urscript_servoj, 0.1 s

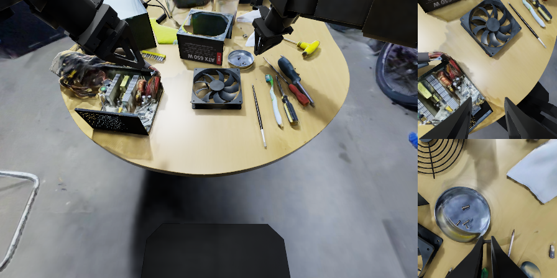R joints -83 20 101 -50 -101 2 60, 741 -126 43, 16 23 -96, 50 -86 -12, 10. L joints 77 -56 -73 114 97 13 -69, 522 169 178, 17 -45 -88, -68 -69 23, 39. Torso joints 120. Base. Camera 219 25 407, 50 0 -87, 0 -100 0
servoj([-1.4420, 0.3424, 1.7704, -0.8647, -1.7543, 0.0364, 1.0555]) # right
rq_move(230) # right
servoj([1.3352, -0.9752, -1.2781, 1.9851, 1.6936, 0.2309, -1.2113]) # left
rq_move(156) # left
set_torso([0.120])
set_base([0.000, 0.000, 0.0000])

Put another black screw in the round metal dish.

servoj([-1.4316, 0.3113, 1.7608, -0.8441, -1.7605, 0.0325, 1.0442]) # right
rq_move(255) # right
rq_move(152) # left
set_base([0.000, 0.000, 0.0004])
